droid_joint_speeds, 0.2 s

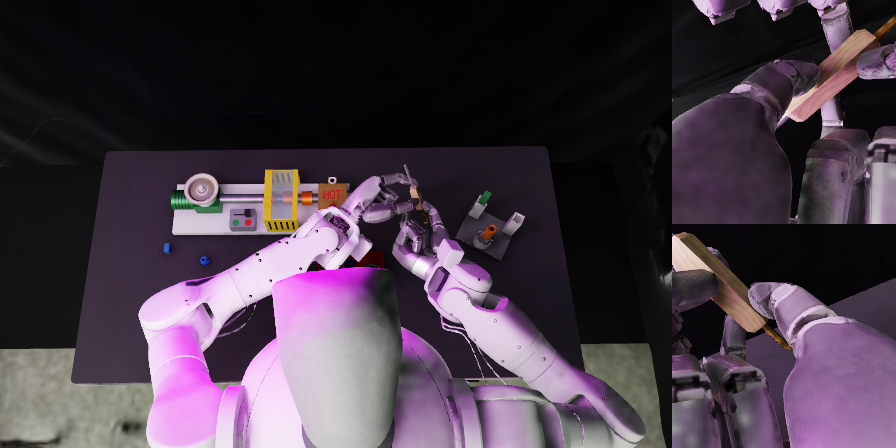R joints 4 -50 64 125 89 -14 20, 447 -173 220, 98 -2 20, -11 -91 40, 13, tips -45 -83 197, -44 -102 196, -28 -77 98, -6 -78 91, 12 -85 82. L joints 57 -23 16 91 -51 -22 -7, 453 -165 249, -7 -100 -5, 94 -5 -34, 9, tips -41 89 191, -45 110 194, -26 79 99, -6 81 93, 13 86 83. Camera 22 17 1262, 35 -1 -94, -3 -100 0

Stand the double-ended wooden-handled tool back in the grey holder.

[0.00, 0.00, 0.00, 0.00, 0.00, 0.00, 0.00, 1.00, 0.000, 0.000, 0.000, 0.000, 0.000, 0.000, 0.000, 0.000, 0.000, 0.000, 0.000, 0.000, 0.000, 0.000, 0.000, 0.00, 0.00, -0.01, -0.01, -0.03, -0.01, 0.03, 0.65, -0.027, -0.053, 0.024, -0.011, 0.032, 0.011, 0.000, 0.000, 0.000, 0.000, 0.000, 0.000, 0.000, 0.000, 0.000]
